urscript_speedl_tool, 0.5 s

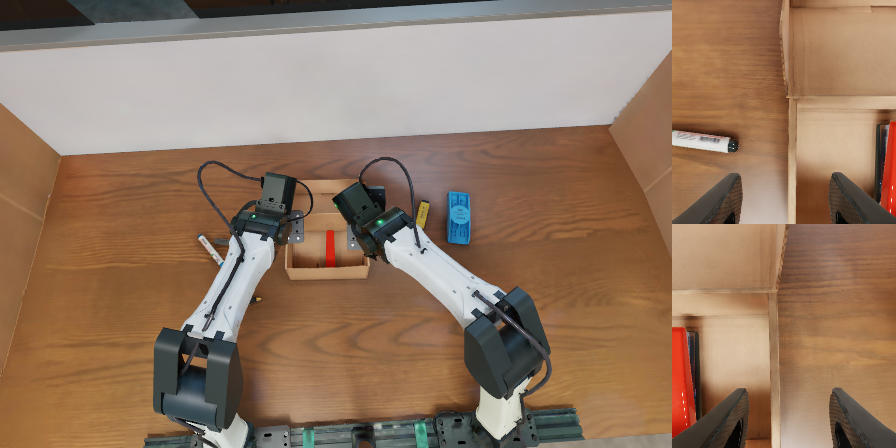R 70 814 354, 4 90 44, 100 -5 0, 39. L -127 797 362, -2 89 45, 100 1 3, 40. Camera 940, -1 91 42, 100 1 0

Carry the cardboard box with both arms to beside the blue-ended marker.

speedl(in_tool([0.007, 0.004, -0.058, -0.02, -0.04, 0.00]), a=5) # right
rq_move(143) # right
speedl(in_tool([0.009, -0.001, -0.059, 0.00, -0.04, 0.00]), a=5) # left
rq_move(141) # left
